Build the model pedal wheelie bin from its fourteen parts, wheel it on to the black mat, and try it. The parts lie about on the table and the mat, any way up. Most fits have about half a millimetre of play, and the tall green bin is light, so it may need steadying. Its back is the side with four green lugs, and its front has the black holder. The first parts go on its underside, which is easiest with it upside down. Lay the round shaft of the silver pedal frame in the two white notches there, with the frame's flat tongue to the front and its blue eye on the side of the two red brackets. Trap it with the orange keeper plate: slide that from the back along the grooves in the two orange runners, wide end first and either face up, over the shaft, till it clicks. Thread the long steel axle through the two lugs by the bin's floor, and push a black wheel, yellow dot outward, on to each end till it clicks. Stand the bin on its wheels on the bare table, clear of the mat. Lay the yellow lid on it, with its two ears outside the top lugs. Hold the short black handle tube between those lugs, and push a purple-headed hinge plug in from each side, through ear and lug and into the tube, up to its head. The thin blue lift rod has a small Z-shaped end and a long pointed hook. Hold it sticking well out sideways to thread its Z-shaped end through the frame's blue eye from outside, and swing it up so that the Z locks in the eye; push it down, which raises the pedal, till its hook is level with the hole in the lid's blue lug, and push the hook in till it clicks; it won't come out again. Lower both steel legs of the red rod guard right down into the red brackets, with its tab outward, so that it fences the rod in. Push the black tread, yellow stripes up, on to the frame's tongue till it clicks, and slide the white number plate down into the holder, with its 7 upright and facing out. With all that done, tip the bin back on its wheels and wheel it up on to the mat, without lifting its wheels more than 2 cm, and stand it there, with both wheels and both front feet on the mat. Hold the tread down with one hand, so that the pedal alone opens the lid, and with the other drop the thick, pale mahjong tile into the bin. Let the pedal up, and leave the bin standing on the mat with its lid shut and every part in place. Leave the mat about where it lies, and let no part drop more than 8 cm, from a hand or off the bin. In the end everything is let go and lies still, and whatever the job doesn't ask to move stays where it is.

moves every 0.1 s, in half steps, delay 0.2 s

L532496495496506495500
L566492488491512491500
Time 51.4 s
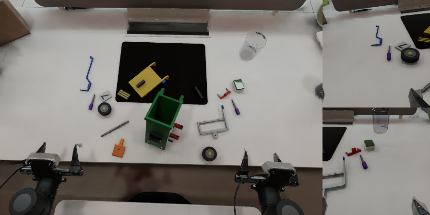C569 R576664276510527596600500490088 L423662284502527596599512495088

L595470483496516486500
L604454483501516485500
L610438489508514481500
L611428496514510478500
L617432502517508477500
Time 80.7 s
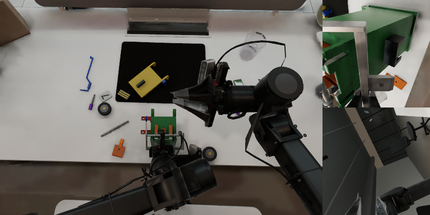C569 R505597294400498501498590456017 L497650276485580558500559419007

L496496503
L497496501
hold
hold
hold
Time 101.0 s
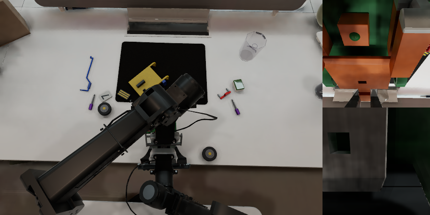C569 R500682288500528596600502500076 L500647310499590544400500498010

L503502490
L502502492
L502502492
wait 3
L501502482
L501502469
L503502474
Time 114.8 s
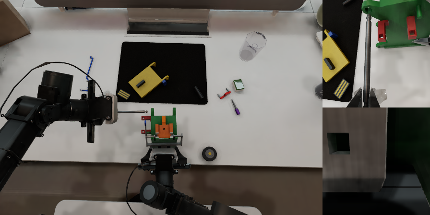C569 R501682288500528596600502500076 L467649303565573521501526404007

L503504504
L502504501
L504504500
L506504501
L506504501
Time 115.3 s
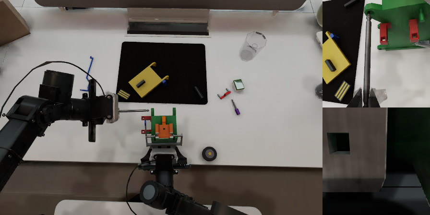C569 R501682288500528596600502500076 L468649304565573521502526404007

L504504500
L504502500
L508502502
L511502501
L508502502
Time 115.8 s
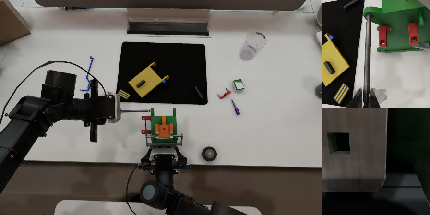C569 R501682288500528596600502499076 L469649304566572521502526403007

R494500499 L506504501
R494500499 L504504502
R494500499 L504504502
R494500499
R494500499
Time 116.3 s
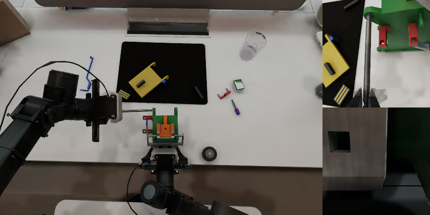C569 R502682289501528596600501498076 L470649304565573521502526403007

R494500499
R494500499
hold
hold
hold
L519498499
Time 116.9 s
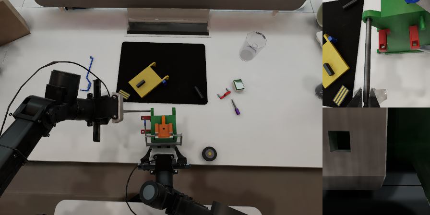C569 R500682288500528596600501500076 L471650304565573521502526403007

L537498499
L549498501
L546500502
L529500502
L521500502
L521500502
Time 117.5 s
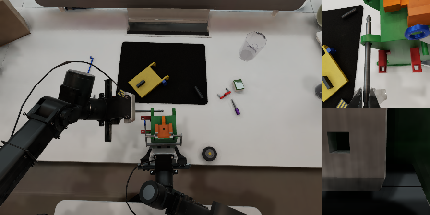C569 R500682288500528596600502500076 L480649304566572520501526403007

L523500503
L517500502
L510500503
L503502504
hold
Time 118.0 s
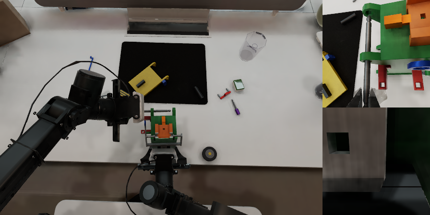C569 R500682288500528596600502500076 L485649303566573520501526403007

L500500504
L503502504
L503502504
L503502504
L503500504
L503500504
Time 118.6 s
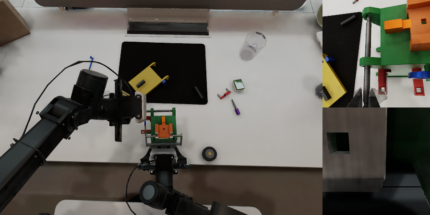C569 R500682288500528596600502500076 L486649304566572520501526403007

L505500503
L509500505
L507500504
hold
L496500503
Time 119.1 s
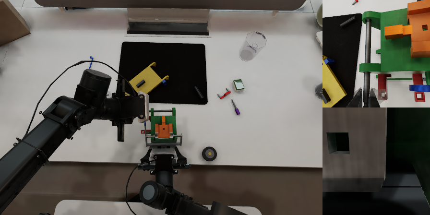C569 R500682288500528596600502500076 L488649304566573520501525403007

L496500503
L496502503
L496502503
L496500503
L496500503
L496500503
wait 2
L506500501
L513500500
L518500501
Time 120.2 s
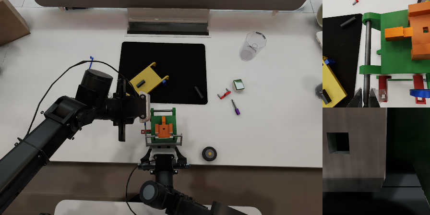C569 R500682288500528596600502500076 L488649304565573521501526403007

L520498501
L522498501
L518498501
L515498501
L515498501
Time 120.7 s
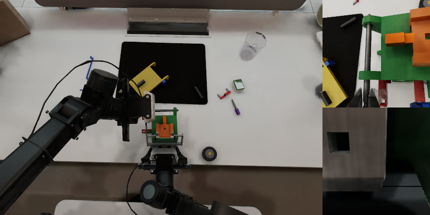C569 R501682289501528596600501499076 L491649304564574521502526404006

L513498500
L509498500
L506498501
L506498501
L505498503
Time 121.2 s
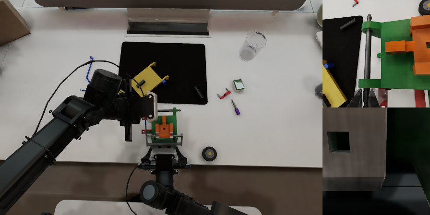C569 R501682288501528596600501499076 L492649304564574521502526403006

L505498503
L504498500
L504498500
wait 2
R498502499499500502514
R498502499499500502512
R500502500500500500510
R504504500
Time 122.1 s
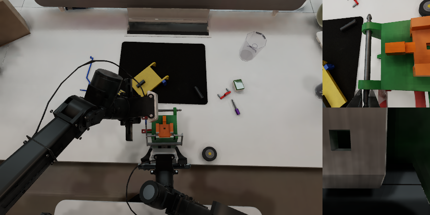C569 R500682288500528596600502499085 L493650304564573521502526403006

R506504501
R506504501
R504504500
R502496479
R503492456
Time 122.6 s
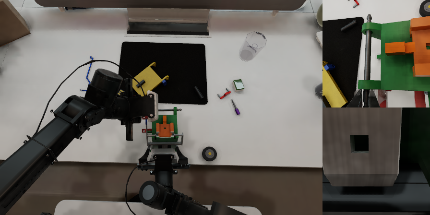C569 R500682288500528596600502499086 L493650304565573521502526403006

R510484447
R520480450498502499500
R532480461496500498500
R541482470493498496500
R553482478491498495500
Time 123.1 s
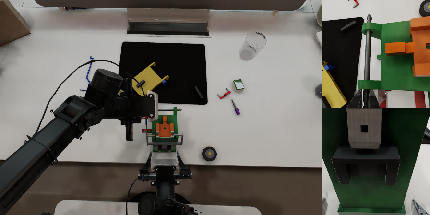C569 R502678278498530595600502501086 L493649304565573521502526403006

R554482479489498494500
R558484481488498493500
R561484483486498492500
R570476488481498490480
R577470491475498487480
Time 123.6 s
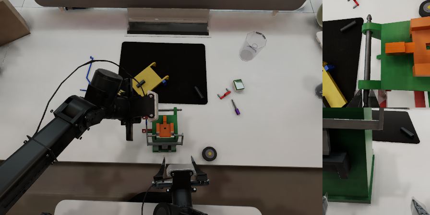C569 R515673273498537593600499503086 L493649304565573521502526403006

R593462500462500486488
R605460507449500484500
R588506504444492490500
R567560497445484498500
R535588489456480501500
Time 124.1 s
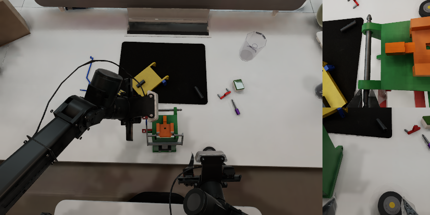C569 R536664275502561579600497501067 L493649304565573521502526403006

R514578487472482505500
R500554491486486506500
R498536495493490505500
R496516498498494504500
R496506500
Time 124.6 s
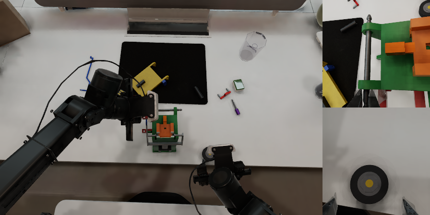C569 R542681272493578562599500511067 L493649304565573521502526403006

R496498503
hold
hold
hold
R496512512
R496520520
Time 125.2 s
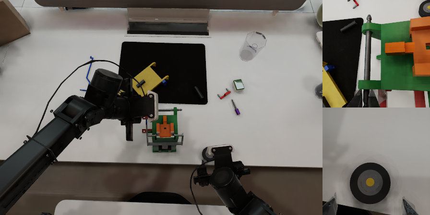C569 R542681272492578562599501512067 L493649304565573521502526403006

R496518520
R495514518
R496514516
R497514514
R498512512
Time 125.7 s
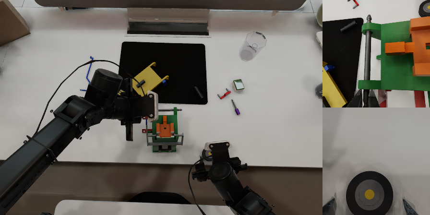C569 R541685276492578562599501512067 L493649304565573521502526403006

R498508508
R499508506
R498510508
R498512508
R500506504500500500460
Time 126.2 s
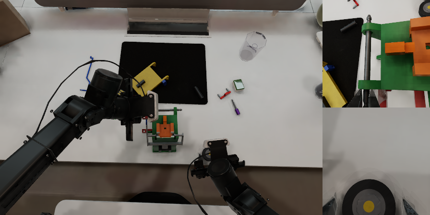C569 R541688278492578562599501512067 L493649304565573521502526403007

R499502502500500500460
R500502500500500500460
R500502500500500500460
R500502500500500500460
R501502498500500500460
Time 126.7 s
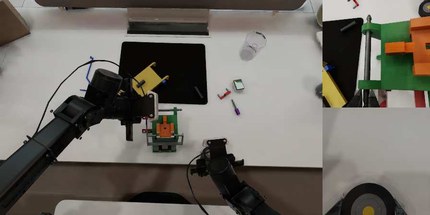C569 R541688279491578562599501512050 L493649304565573521502526403007

hold
hold
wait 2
R501474498498502504490
R501446498499502506490
R494432506502510526490
